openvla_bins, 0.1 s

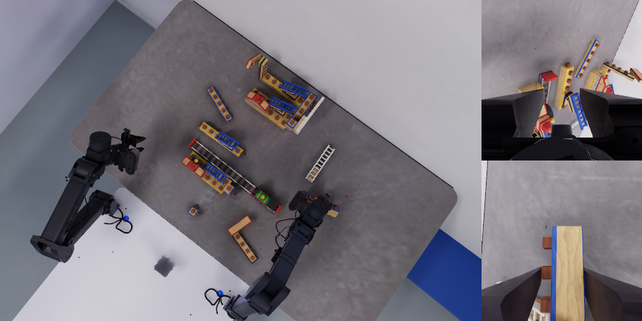R 318 171 1454, 56 -23 80, -38 78 49, 43. L -349 -58 1365, 59 -31 74, 31 -76 -57, 40. Camera 1526, -1 -13 -99

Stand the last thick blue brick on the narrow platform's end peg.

128 127 127 139 126 137 0 128 128 128 128 128 128 116
